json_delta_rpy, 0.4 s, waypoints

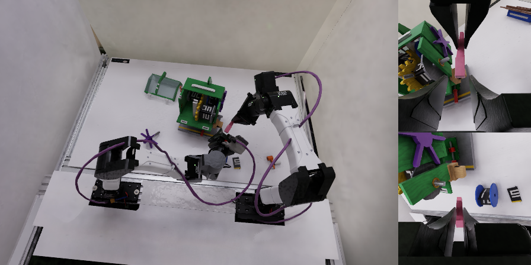R 285 -164 222, 38 34 -86, -33 -82 -47, 10. L 225 -126 206, 94 -34 -3, -32 -83 -45, 36. Camera -161 -50 922, 47 3 -88, 10 -99 2

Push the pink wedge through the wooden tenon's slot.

{"right": {"grip": 0.00}, "left": {"position": {"x": 16.5, "y": -11.2, "z": 1.7}, "rotation": {"roll": 0.5, "pitch": 0.2, "yaw": -1.6}}}
